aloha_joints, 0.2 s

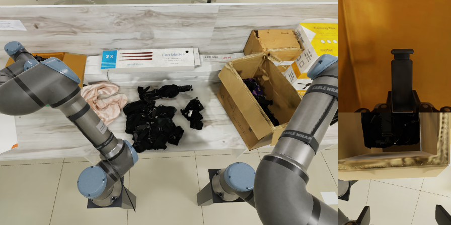R joints -130 -70 -102 -104 90 -54, 154 -604 340, -9 6 -99, 23 -97 -8, 88. L joints -45 -125 -82 -63 90 42, 584 700 66, 0 0 -100, 5 -100 0, 28. Camera -150 11 1007, 50 -3 -87, -4 -100 2
[-0.783, -2.185, -1.423, -1.104, 1.572, 0.733, 0.32, -2.276, -1.221, -1.784, -1.814, 1.567, -0.939, 1.00]

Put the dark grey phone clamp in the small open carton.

[-0.785, -2.217, -1.481, -1.015, 1.572, 0.731, 0.00, -2.276, -1.221, -1.784, -1.814, 1.567, -0.939, 1.00]
